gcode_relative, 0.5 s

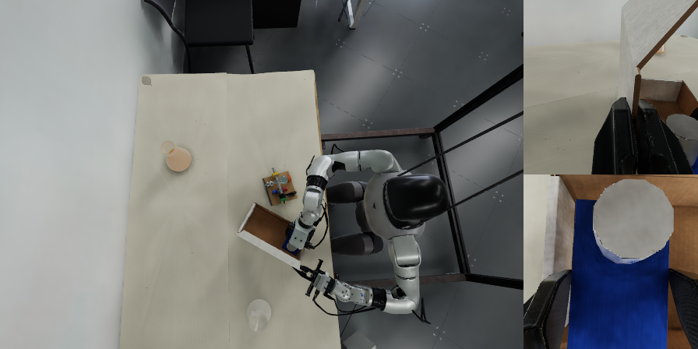R 292 69 76, 29 48 -83, 85 -53 -1, 60. L 311 160 144, 83 -56 -1, -56 -82 6, 2. Camera 417 89 1143, -2 -25 -97, -100 10 0

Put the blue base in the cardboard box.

T1 G91 G1 X-0.6 Y0.5 Z0.0 A0.0 B0.0 C0.0 S44.5
T2 G91 G1 X0.0 Y0.0 Z0.0 A0.0 B0.0 C0.0 S0.0
